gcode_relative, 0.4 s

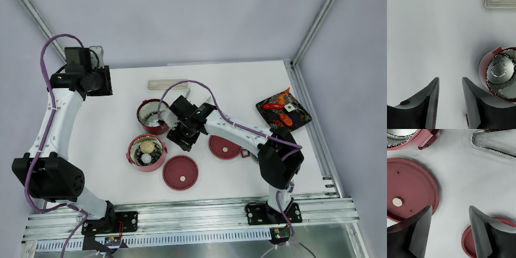R 273 12 93, 14 38 -91, 89 -45 -5, 54. L 440 300 235, 68 1 -73, 0 -100 -1, 34. Camera -86 -7 876, 47 -2 -88, -5 -100 -1

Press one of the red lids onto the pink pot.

T1 G91 G1 X27.6 Y-98.5 Z-4.7 A-0.9 B0.1 C-24.3 S54.5
T2 G91 G1 X-82.4 Y-72.3 Z-43.4 A0.2 B4.7 C-14.9 S33.5
